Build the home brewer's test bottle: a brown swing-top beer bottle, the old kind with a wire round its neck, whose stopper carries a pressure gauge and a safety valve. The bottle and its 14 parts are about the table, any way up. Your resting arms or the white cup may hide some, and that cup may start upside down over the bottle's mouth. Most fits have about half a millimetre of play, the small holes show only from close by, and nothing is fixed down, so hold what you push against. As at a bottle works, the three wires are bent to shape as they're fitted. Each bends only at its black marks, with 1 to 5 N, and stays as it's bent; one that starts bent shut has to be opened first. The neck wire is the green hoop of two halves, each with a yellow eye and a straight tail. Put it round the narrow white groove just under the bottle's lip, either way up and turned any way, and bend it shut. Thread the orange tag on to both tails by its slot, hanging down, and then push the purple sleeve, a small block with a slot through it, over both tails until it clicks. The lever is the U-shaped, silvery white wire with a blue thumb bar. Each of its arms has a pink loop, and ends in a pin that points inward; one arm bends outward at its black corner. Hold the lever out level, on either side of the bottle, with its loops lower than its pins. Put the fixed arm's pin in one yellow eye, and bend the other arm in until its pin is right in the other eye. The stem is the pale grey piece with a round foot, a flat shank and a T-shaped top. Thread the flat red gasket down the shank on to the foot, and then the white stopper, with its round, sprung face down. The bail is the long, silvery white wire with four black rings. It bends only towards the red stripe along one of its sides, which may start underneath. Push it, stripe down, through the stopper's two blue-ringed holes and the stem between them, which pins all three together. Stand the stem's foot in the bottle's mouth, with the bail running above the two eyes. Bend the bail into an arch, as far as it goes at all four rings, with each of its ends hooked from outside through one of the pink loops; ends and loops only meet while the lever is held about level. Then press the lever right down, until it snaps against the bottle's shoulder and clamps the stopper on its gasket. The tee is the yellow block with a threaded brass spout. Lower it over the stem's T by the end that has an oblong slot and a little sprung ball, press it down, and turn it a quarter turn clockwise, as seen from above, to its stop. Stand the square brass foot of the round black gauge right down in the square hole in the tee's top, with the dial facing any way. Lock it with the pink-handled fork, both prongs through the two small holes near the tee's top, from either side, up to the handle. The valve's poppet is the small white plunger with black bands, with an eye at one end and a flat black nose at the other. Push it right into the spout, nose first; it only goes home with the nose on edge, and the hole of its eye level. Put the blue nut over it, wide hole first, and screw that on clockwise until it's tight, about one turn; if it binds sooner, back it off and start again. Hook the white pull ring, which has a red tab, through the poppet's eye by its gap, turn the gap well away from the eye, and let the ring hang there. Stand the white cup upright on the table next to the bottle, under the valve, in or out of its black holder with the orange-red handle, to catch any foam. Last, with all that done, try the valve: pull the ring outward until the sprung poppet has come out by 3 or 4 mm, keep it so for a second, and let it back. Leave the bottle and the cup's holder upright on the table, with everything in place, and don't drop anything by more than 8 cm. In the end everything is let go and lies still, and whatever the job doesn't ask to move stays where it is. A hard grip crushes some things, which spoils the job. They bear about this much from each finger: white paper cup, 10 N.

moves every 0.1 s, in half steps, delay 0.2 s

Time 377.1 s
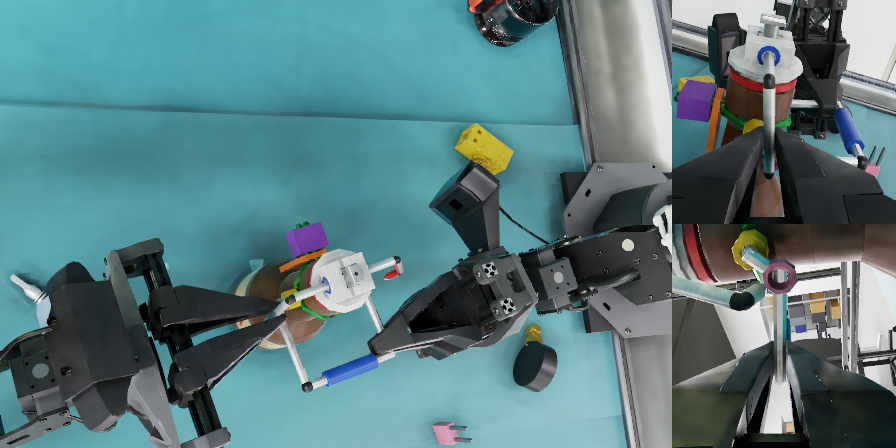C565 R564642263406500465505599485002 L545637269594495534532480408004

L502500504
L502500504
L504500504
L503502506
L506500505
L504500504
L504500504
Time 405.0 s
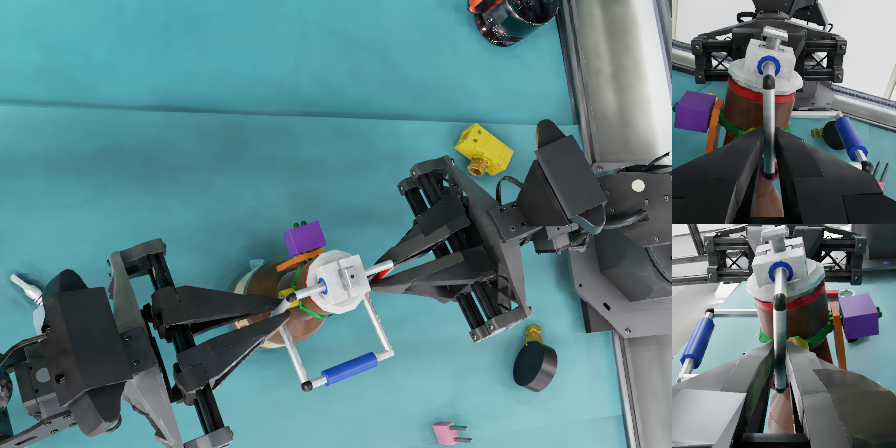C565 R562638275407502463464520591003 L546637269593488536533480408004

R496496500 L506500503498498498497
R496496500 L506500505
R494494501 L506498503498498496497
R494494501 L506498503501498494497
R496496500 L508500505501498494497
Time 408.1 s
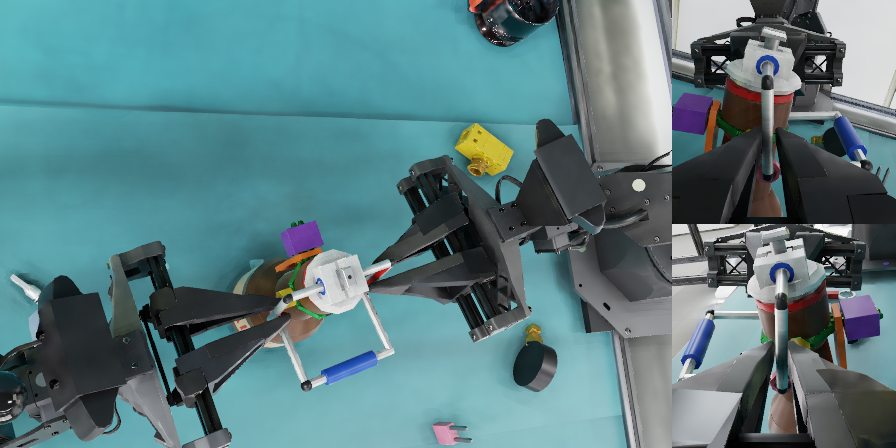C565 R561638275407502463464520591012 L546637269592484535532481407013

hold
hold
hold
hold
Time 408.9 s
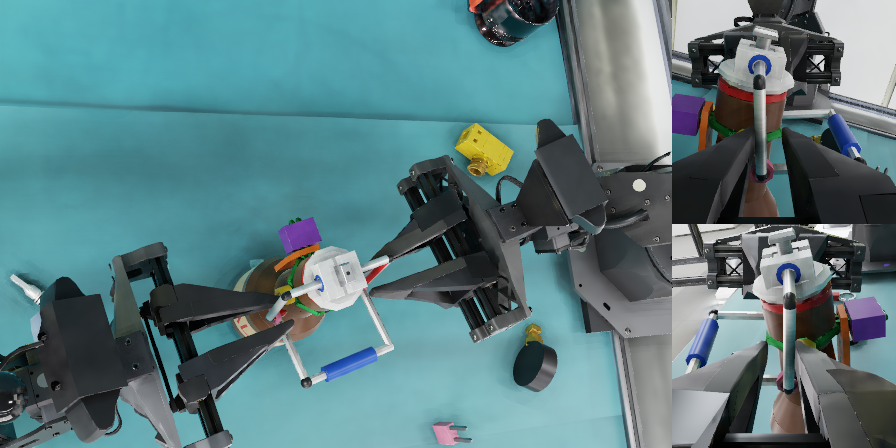C565 R561638275407502463464520591012 L546637269592484536532481407013

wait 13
R529500511 L483502494500502502500
R556498520 L467502486500504504500
R566496523498500500500 L469494491501514512516
R562492519494500499500 L479482492500524518516
R548492505477500493500 L481472504509534527524
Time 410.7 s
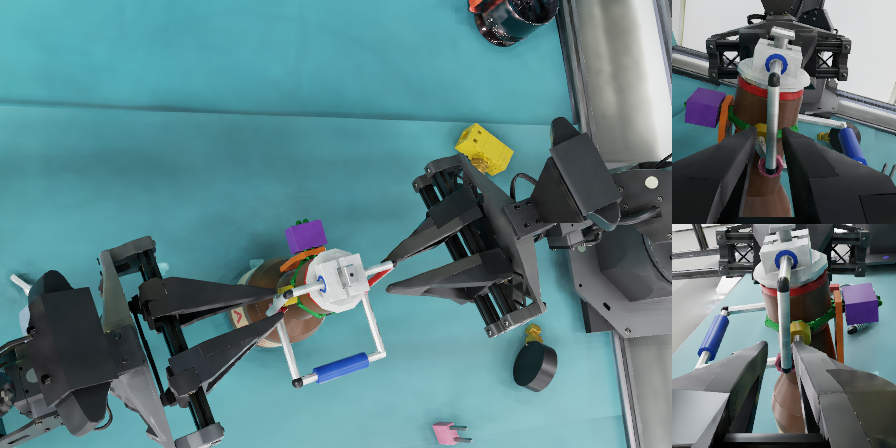C565 R567639277407503463464520591012 L544637270592486536533481408016

R532494497461500488500 L478468520516538534516
R515498488438500479500 L478480522521532532524
R506498483422500474500 L480494514521526526516
R499502474413500468500 L516508504516516518509
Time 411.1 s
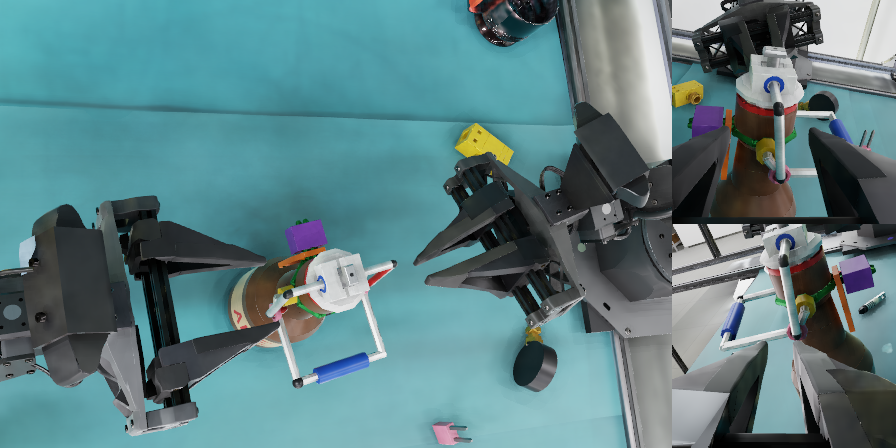C565 R574638278407503463467539586012 L541632272598500519519489402046

R493506471411498466500 L548514499511510509500
R489506471417498467500 L545508495506506503500
R487502472423498472500 L523506492
R487502472424498474505 L509506491
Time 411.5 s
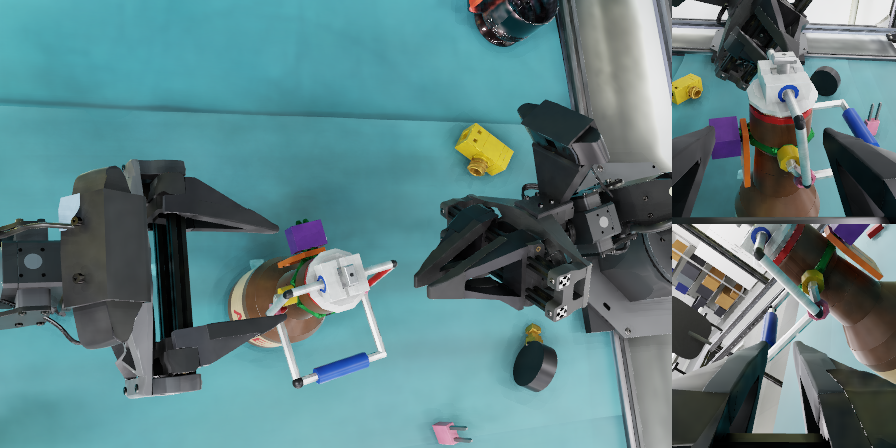C565 R574639275407502463481584551012 L544632275599509511511499401058

R487502470426500474505 L507506491
R487502470426500474500 L505506492
R487502470427498472500 L505504492
R490498481453498485500 L505502492
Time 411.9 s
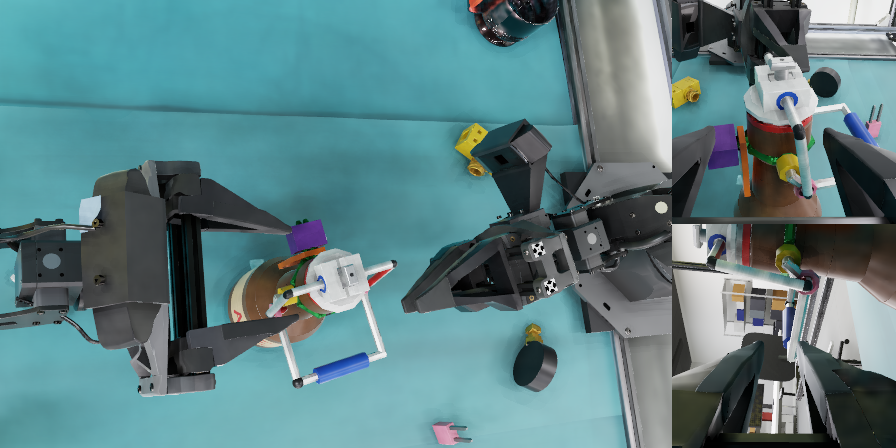C565 R572641271407502463500600503017 L545632275599509510511500401058

R495496487482498496500 L503502494
R497496494 L501500494
R497494494 L500500496
R499494494
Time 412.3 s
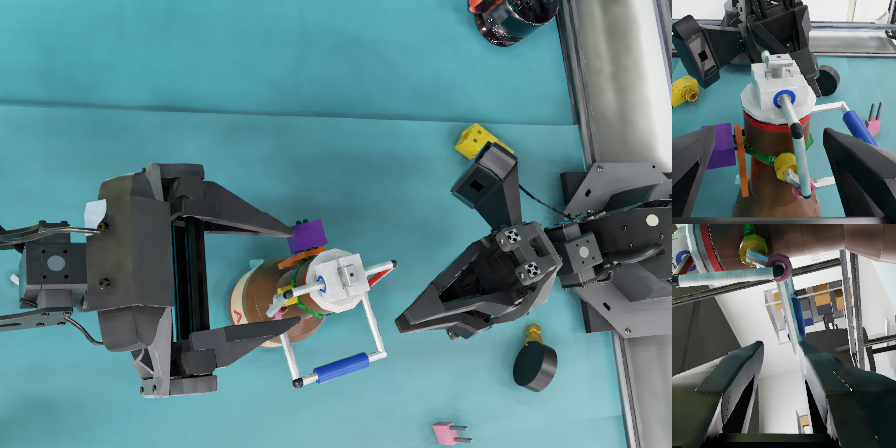C565 R571642268407502463511597477017 L546632274599509510510500401058

R499494494
R499494494
R500496496
hold
hold
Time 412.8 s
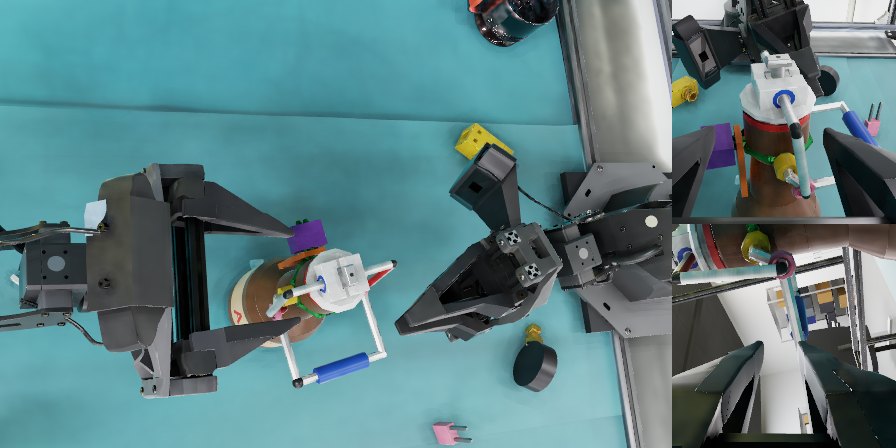C565 R570641268407501463510597477017 L546632274599509510510500401058

hold
L504500498498502502500
L508502499498504502500
L518504500
L526504505502502500500
L529504509
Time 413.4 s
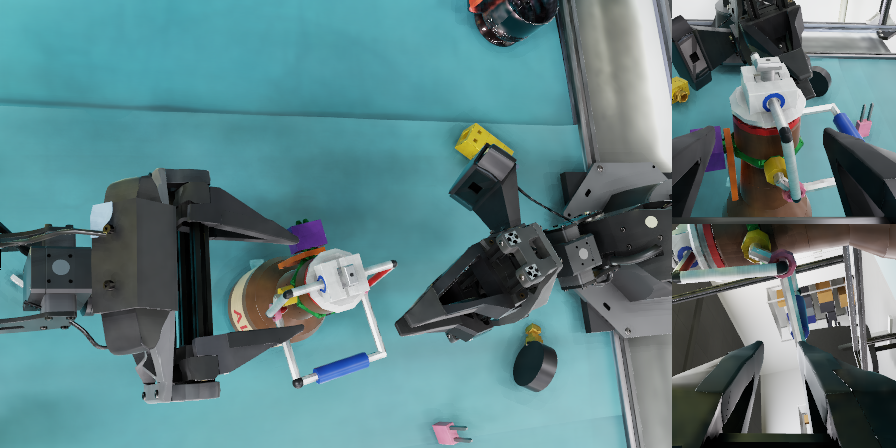C565 R570641268407501463510597477017 L547632273599509507508499400058

L529504513
L525502513
L521502512
L515500514
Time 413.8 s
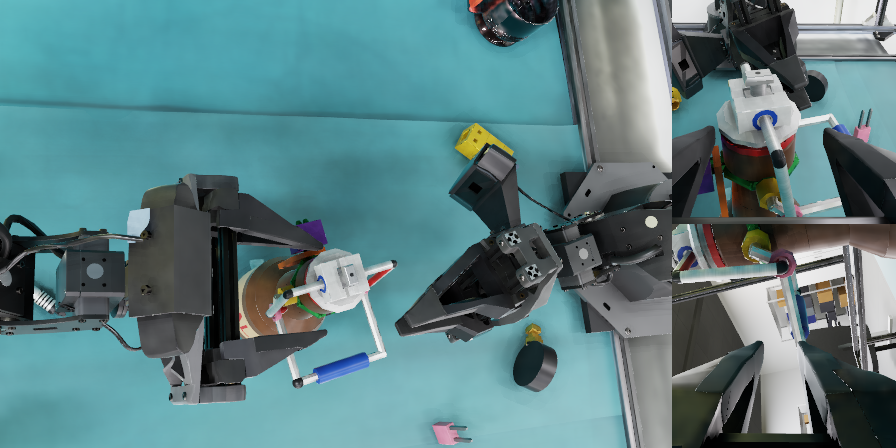C565 R570641268407500463510597477017 L552633272599509506506500400058

L513502511
L515500512
L517502512
L511500511
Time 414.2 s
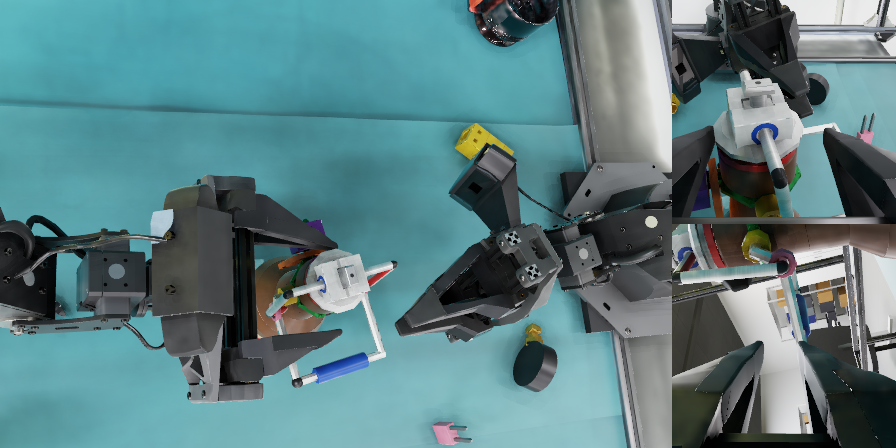C565 R570641268407500463510597477017 L555633272599509506506500400058

L505498513
L501500512
L501500512
L501498512
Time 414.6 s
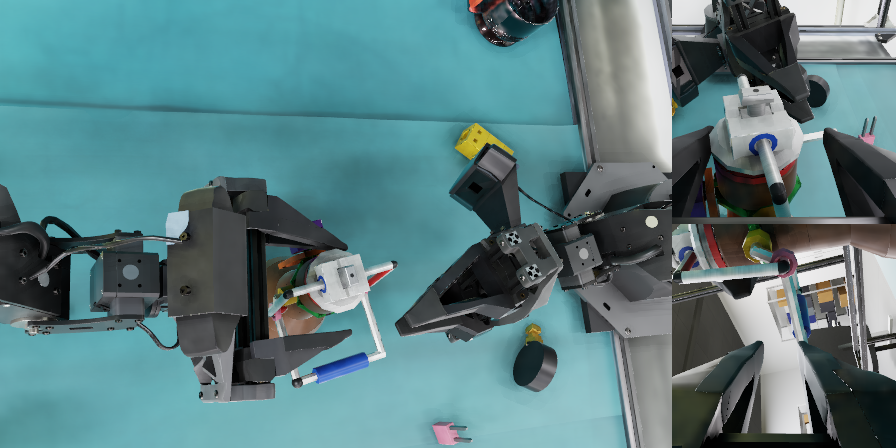C565 R570641268407500463510597477017 L557633273599509506506500400058

L501498512
L499498510
L500498504
hold
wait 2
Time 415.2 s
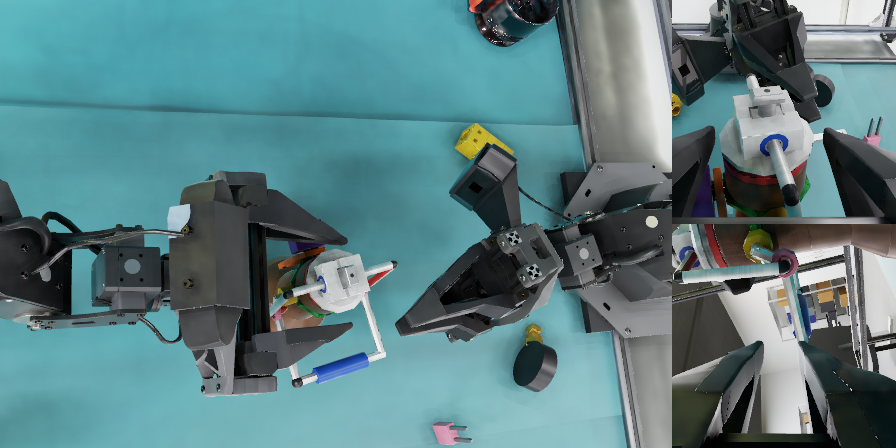C565 R570641268407500463510597477017 L557634274599510507507500400058

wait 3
L500498500500500500460
L500498500500500500460
L500498500500500500460
L498500500500502500460
L500498498500502500460
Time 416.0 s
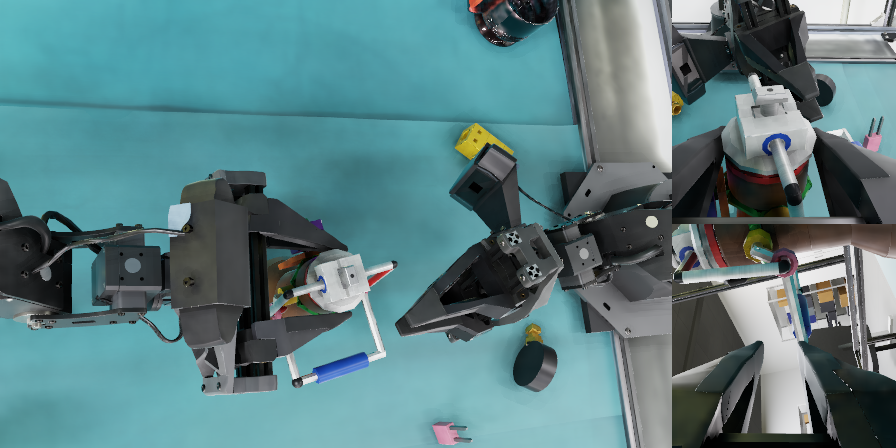C565 R570641268407500463510597477017 L557634274599510507507500400044

L500498500500500500460
L500500500
L498502500
L500502498
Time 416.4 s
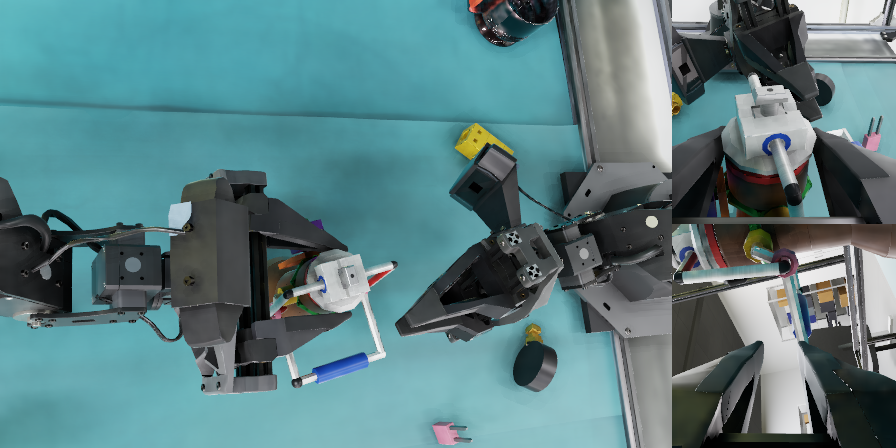C565 R570641268407500463510597477017 L557634274599510507507499400044

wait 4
R498502498508502503500
R498506496513504505500
R499510492515506506500
R499512492516506504500
R499514492518506504500
R497514494517504506500
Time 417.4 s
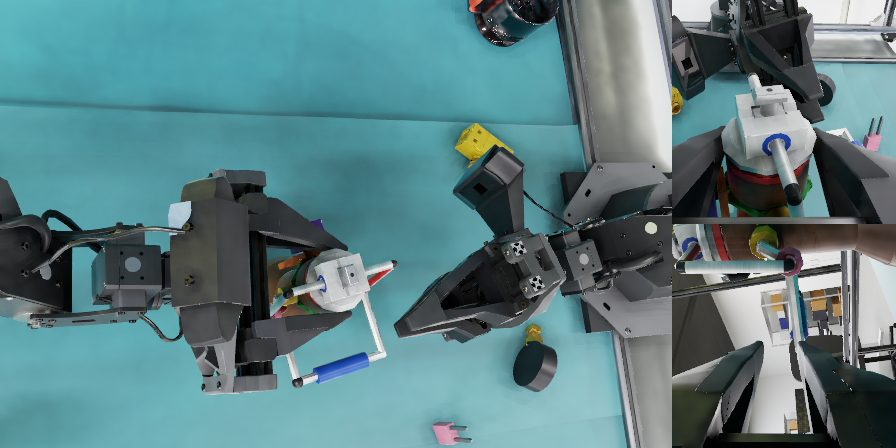C565 R570641267406500465505599485017 L557634274599510507507499400044

R495512493514504503500
R491510493512504503500
R485508490508502503500
R481506490
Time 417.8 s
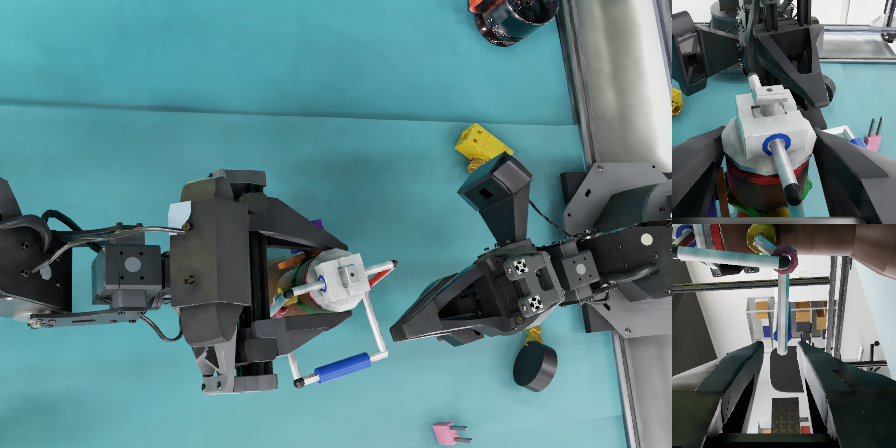C565 R570643266405500468502600496017 L557634274599510507507499400044

R479504492
R477504491
R477506491
R477506489
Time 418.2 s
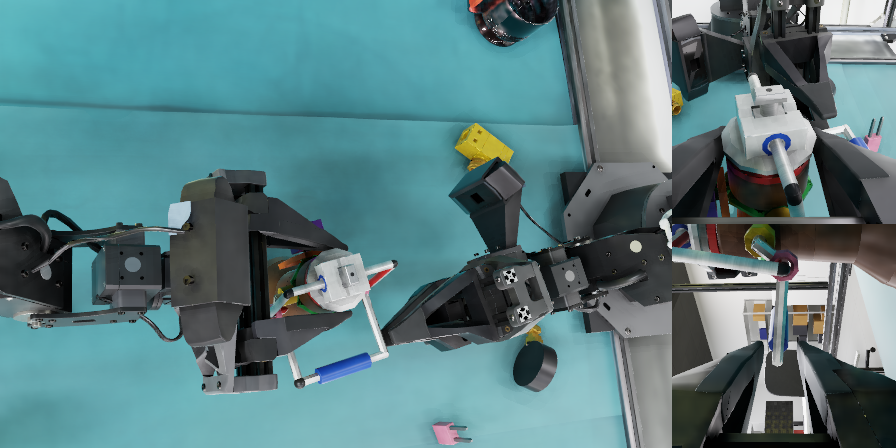C565 R567643265405499468500600497017 L557634274599510507507499400044

R483512492502500498500
R488518495506500501500
R494522499518500504500
R494520501527500509500
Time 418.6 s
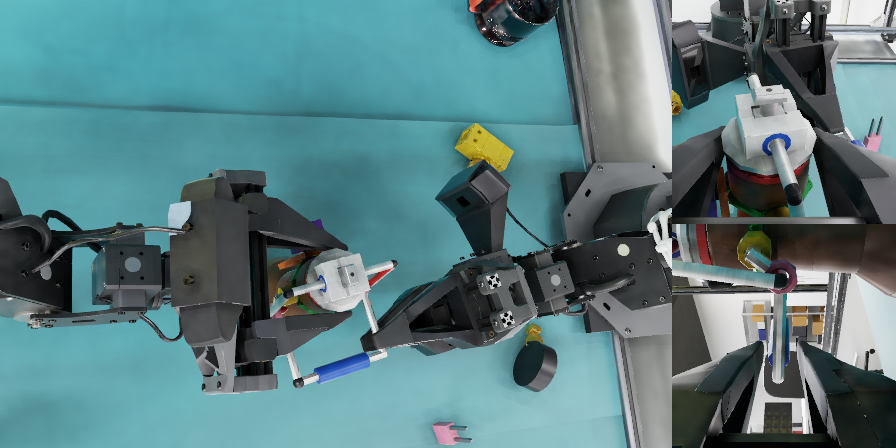C565 R564644264405500468500600498017 L557634274599510507507499400044

R495518506531500509500
R495520510533500510500
R495520512533500510500
R495520512533500510500
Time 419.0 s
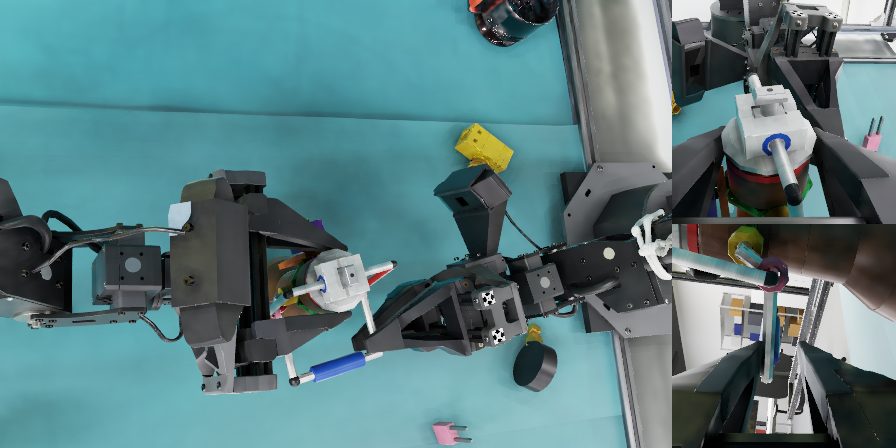C565 R563647264405500468494598517017 L557634274599510507507499400044

R495520513535502510500
R494520515535502510500
R492518517533502510500
R492520517533500510500
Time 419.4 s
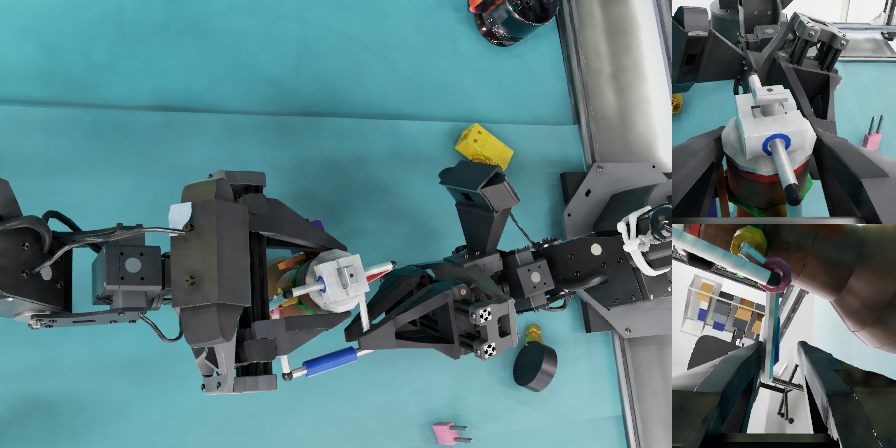C565 R563649265405500468488593536017 L557634274599510507507499400044

R492518519535502510500
R494516519533502510500
R494512515519502506500
R495510513518500504500
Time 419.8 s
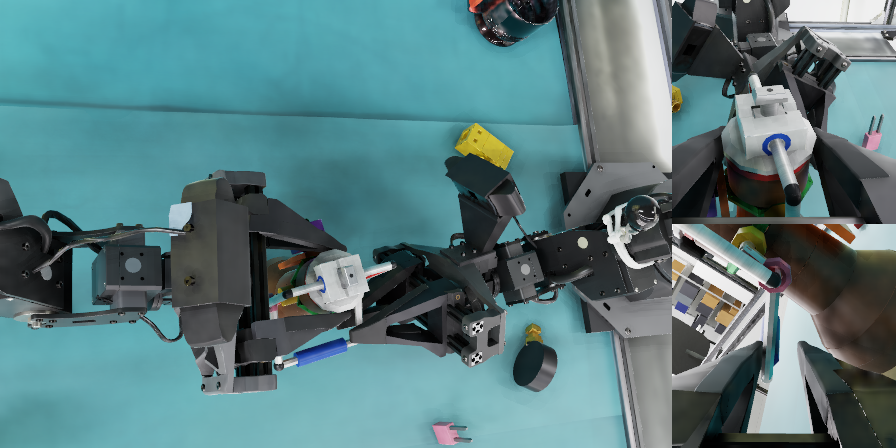C565 R562652268405500468481579558017 L557634274599510507507499400044

R494510515520502504500
R494510515518502504500
R494508515514502503500
R495506512512502503500
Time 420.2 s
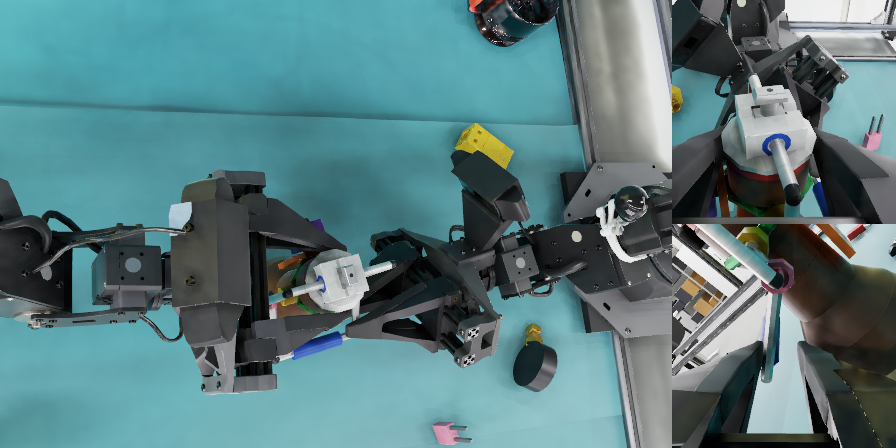C565 R561653269405501468478571566017 L557634274599510507507499400044

R497506514512502503500
R495506512512502503500
R497508514512502503500
R497506512506502503500
